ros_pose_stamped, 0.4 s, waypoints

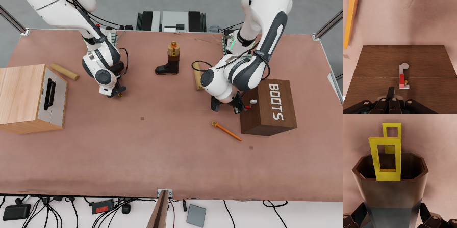R 296 -383 28, -43 -26 -86, 54 -84 -2, 88. L 529 415 177, 6 71 -71, -100 8 0, 0. Camera 836 32 936, -32 -1 -95, -2 100 0
right_pose: {position: {x: 0.2965, y: -0.3832, z: 0.0285}, orientation: {x: 0.925, y: 0.275, z: -0.254, w: 0.066}}
right_gripper: {position: 0.0881}
left_pose: {position: {x: 0.5292, y: 0.4149, z: 0.1774}, orientation: {x: -0.625, y: 0.680, z: 0.259, w: 0.283}}
left_gripper: {position: 0.0005}

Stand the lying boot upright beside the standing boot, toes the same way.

right_pose: {position: {x: 0.2963, y: -0.3831, z: 0.0283}, orientation: {x: 0.925, y: 0.275, z: -0.254, w: 0.067}}
right_gripper: {position: 0.0844}
left_pose: {position: {x: 0.5292, y: 0.4148, z: 0.1774}, orientation: {x: -0.625, y: 0.680, z: 0.259, w: 0.283}}
left_gripper: {position: 0.0000}
